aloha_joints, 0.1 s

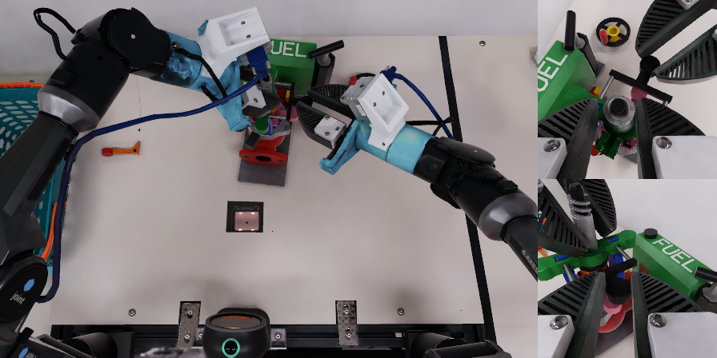R joints 6 91 -45 -73 -44 50, 387 -76 180, 58 74 -33, 78 -62 -1, 20. L joints -22 110 -98 -37 59 64, 405 -8 193, 21 -64 -74, -95 -31 0, 31. Camera 106 -15 709, 28 1 -96, 0 -100 -1
[-0.388, 1.912, -1.713, -0.652, 1.036, 1.119, 0.33, 0.110, 1.583, -0.781, -1.273, -0.763, 0.880, 0.21]

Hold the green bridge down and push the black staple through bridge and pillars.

[-0.388, 1.932, -1.745, -0.638, 1.067, 1.099, 0.33, 0.129, 1.587, -0.788, -1.258, -0.750, 0.867, 0.00]
